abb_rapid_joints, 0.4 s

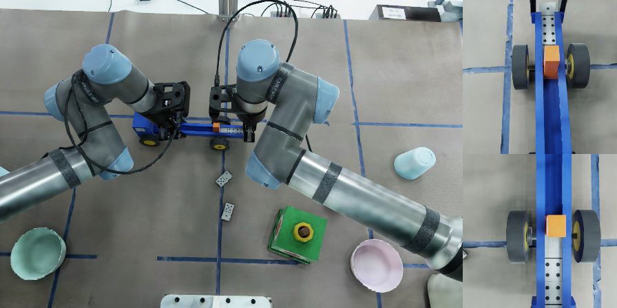R joints 37 -39 70 -84 114 -27, 543 -70 53, 0 -1 -100, 100 -3 0, 32. L joints -41 -131 -68 -132 -126 20, 549 115 42, 0 -34 -94, -100 1 -1, 33. Camera 195 -22 807, 35 0 -94, 2 -100 1
T_ROB_R: MoveAbsJ [36.6,-38.7,70.3,-83.6,114.2,-26.6], vmax, fine, tool0;
T_ROB_R: g_MoveTo 32.0;
T_ROB_L: MoveAbsJ [-40.9,-131.4,-67.8,-131.5,-125.7,19.6], vmax, fine, tool0;
T_ROB_L: g_MoveTo 33.3;

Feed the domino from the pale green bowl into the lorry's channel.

T_ROB_R: MoveAbsJ [38.3,-39.7,76.6,-89.4,115.2,-28.1], vmax, fine, tool0;
T_ROB_R: g_MoveTo 31.4;
T_ROB_L: g_MoveTo 0.0;
